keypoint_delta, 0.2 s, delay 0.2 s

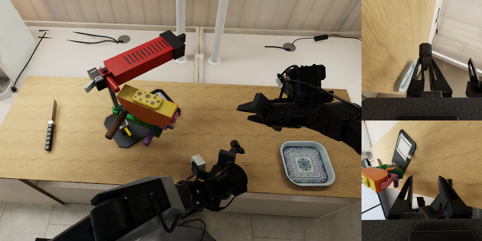R 176 542 362, -50 72 49, 74 65 -20, 41. L 156 647 297, 44 38 81, -1 -90 43, 8. Camera 774, 0 85 53, 100 0 0

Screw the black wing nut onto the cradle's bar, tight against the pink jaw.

R500500500497497501503503499 L508499504504487501509473509
